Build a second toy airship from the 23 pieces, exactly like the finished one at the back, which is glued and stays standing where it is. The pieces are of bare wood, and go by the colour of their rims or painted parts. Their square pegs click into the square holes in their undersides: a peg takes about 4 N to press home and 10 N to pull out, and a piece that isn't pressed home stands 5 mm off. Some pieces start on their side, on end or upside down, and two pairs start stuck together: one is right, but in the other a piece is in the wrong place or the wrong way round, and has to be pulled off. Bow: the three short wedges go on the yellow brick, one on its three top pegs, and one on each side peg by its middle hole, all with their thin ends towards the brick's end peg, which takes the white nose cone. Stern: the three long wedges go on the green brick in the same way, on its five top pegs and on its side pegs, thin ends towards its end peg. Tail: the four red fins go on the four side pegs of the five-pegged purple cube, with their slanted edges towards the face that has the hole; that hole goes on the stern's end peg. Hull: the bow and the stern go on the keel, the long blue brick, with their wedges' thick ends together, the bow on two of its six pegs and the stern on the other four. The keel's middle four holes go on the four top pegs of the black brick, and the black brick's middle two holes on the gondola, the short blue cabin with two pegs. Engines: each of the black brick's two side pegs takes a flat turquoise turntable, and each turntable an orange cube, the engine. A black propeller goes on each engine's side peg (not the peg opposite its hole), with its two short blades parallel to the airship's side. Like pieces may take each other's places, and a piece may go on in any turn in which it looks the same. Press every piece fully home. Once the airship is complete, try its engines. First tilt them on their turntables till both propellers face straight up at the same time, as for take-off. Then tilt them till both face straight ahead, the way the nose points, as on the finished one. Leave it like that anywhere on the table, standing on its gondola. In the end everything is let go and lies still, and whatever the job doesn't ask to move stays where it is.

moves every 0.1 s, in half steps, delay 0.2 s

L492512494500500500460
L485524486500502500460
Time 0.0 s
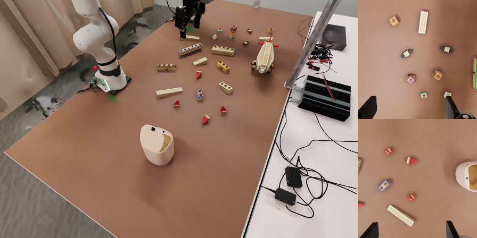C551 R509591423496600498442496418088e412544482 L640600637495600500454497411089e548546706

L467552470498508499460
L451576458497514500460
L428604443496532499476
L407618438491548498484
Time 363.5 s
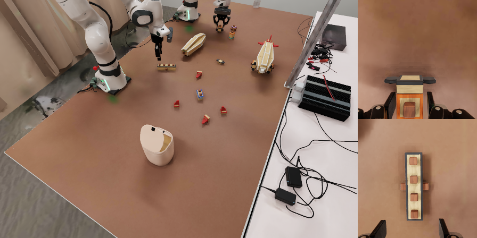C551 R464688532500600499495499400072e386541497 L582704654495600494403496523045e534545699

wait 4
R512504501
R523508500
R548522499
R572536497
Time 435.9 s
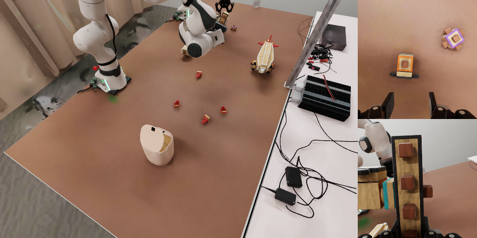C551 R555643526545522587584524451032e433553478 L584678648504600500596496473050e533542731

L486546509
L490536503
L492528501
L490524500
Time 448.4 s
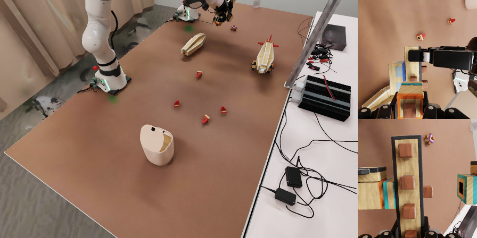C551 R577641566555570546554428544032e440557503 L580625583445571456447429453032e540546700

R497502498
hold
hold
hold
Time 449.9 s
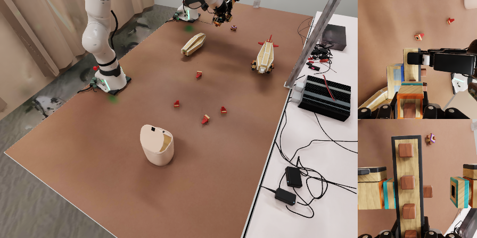C551 R576642565555570545555428544032e439556503 L578627580444570456449428453032e541546698

L490514497
L488512499
L488512499
L490512500
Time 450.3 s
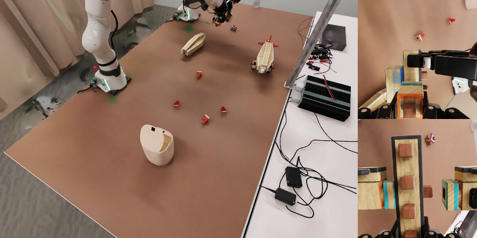C551 R576641565555570545554428544032e439556503 L577629579444570456449428452032e541547696

L489512502
L489512502
L489512502
L489512502
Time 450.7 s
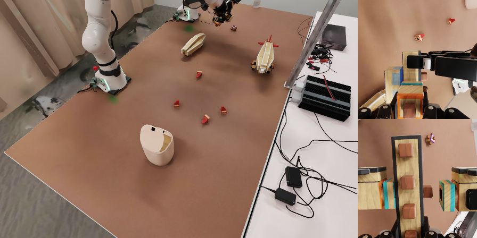C551 R576641565555570545554428544032e439556503 L577630578444570456449428452032e541547696

L490510503
L489510504
L489510504
L489508504
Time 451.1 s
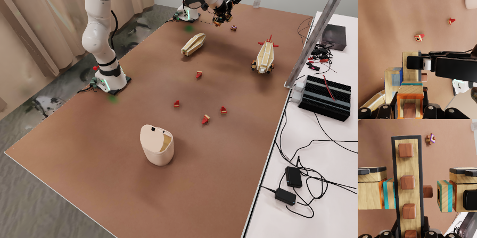C551 R576641565555570545554428544032e439556503 L576630578444570456449428452032e541547696

L489504504
L494498505
L494496505
L494496505
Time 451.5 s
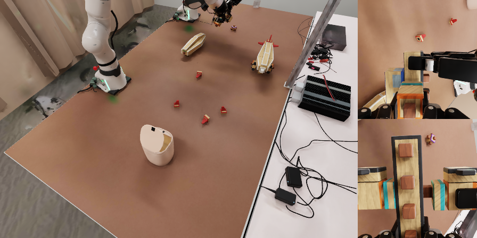C551 R576642565555570545555429544032e439556503 L576632577444570455449429452032e541547696

L494496505502498501490
L492498504
L492498504
L492498504
L489502502
L487504500
L487504500
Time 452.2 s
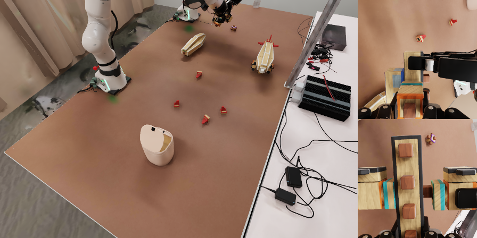C551 R576642565555570545555429544032e439556503 L575632577445570455449429452032e541547696

L487504500
R503496500 L490502500
R503496500 L490502500
R503496500 L490502500
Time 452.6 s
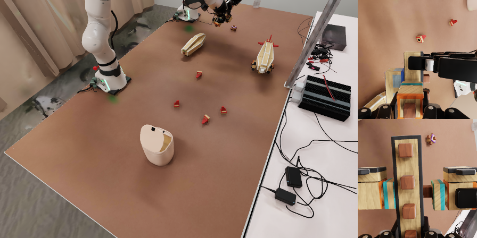C551 R576642565555570545555429544032e439556503 L575632577445570455449429452032e541547696

R503496500 L490502500
R503496500 L490502500
R503496500 L490502500
R504494501 L491500498
R504494501 L491500498
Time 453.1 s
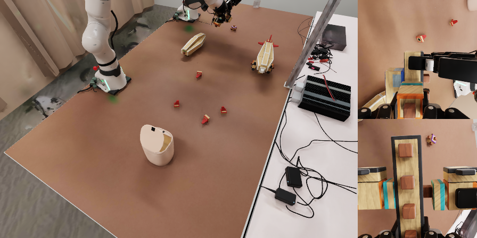C551 R576642565555570545555429544032e439556503 L575632578445570455449429451032e540547696

R504494501 L493500500
R504494501 L493500500
R504494501 L493500500
R504494501 L493502500
R504494501 L493502500
R504494501 L493502500
R503496500 L493502500
R503496500 L493502500
R503496500 L491504498
L491504498
L491504498
L490504500
L499498504
L508490509500500500490
L512482514
L514476521500504503490
R496508499 L513480520
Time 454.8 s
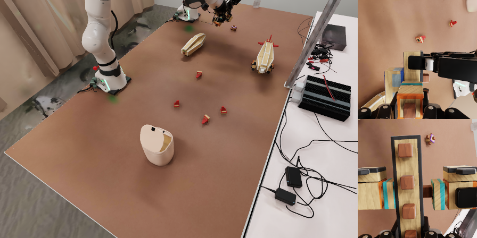C551 R577641565555570546554428544032e439556503 L576631578445570454450429451032e540546697

R494514498 L512482521
R494516495 L512488514
R491518496 L514492511
R492518494 L511496508
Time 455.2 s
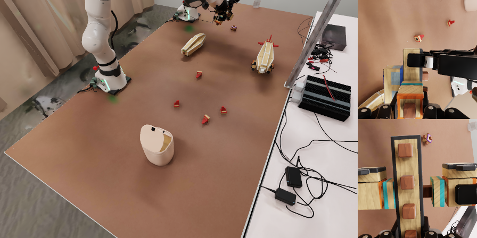C551 R578639566556569546553427543032e439556503 L575629579444569454450428452032e540546698

R492518494 L510498507
R492518494 L510498507
R492514497 L511498506
R493510500 L515496506
R493504502 L518494506
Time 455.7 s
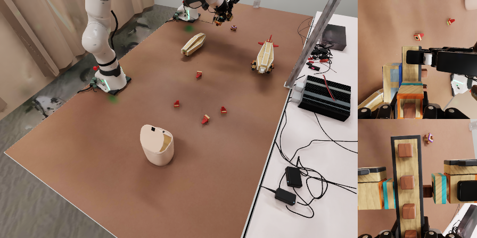C551 R577641565556569546554428543032e440556503 L574630579444569455450428452032e540546698

R496500502 L519492504
R498498503 L519492504
R498498503 L519492504
R498498503 L519492504
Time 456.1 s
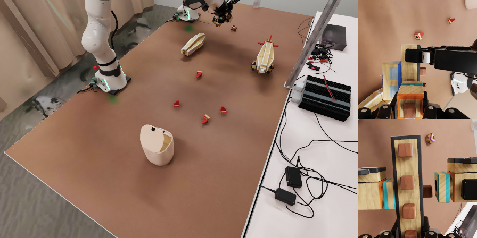C551 R577642565555570545555428543032e440556503 L574630579444569455450428452032e540546698

R498498503 L516492502
L510496500
L506502499
L501506498
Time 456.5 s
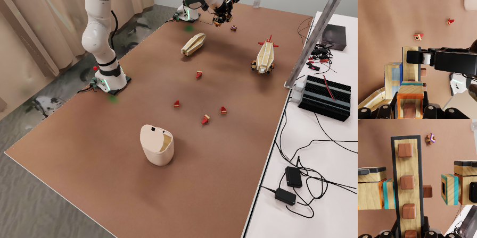C551 R577642565555570545555428544032e440556503 L576629580443569454451427452032e540546698

L501510498
L503510500
L504508498
L504504498
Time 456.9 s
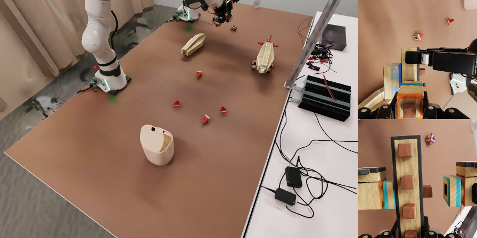C551 R577642565555570546555428544032e440556503 L576628580443569455450428452032e541546698

hold
hold
hold
hold
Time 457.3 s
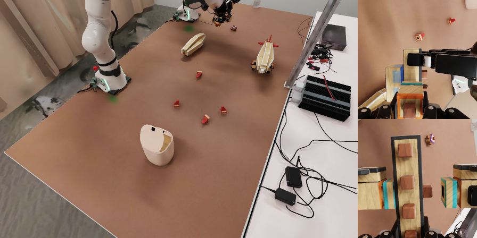C551 R576642565555570546555428544032e440556503 L577629579444570455449428452032e541546697

hold
L497502500
L496504499
L494506498
L494508498
L494510498
L495510496
L495508496
L495508496
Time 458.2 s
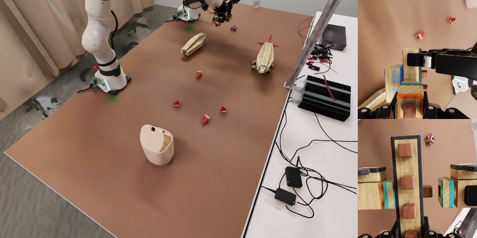C551 R577641565555570546554428544032e440556503 L576630579443570456449428452032e541547697

L495506496
L498506496
L498506496
L498508496
L498506496
L498506496
L498506496
L498506496
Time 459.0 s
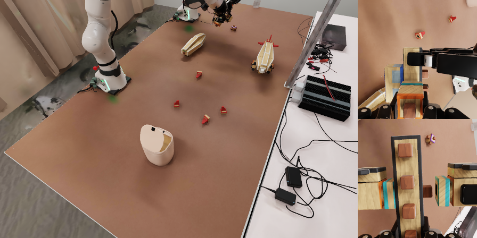C551 R576642565555570545554428544032e440556503 L575631579443570457449429452032e541547696

L496506495
L496506495
L495506496
L494504498
L494504498
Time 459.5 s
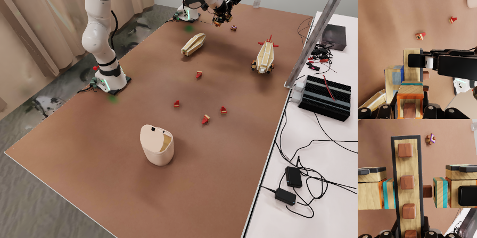C551 R576642565555570545554428544032e440556503 L575631578444570456449429452032e541547696

L492504497
L491506496
L489506494
L491504496
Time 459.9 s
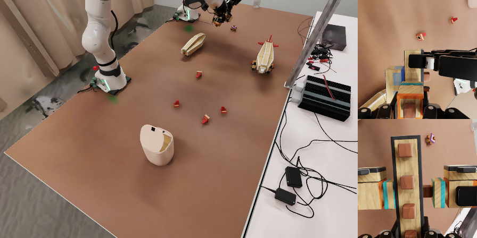C551 R576642565555570545554429544032e440556503 L575632578444570456449429452032e541547696

L491502496
R502496501 L491502496
R502496501 L491502496
R502496501 L492502497
R503496502 L492500497
R503494502 L492500497
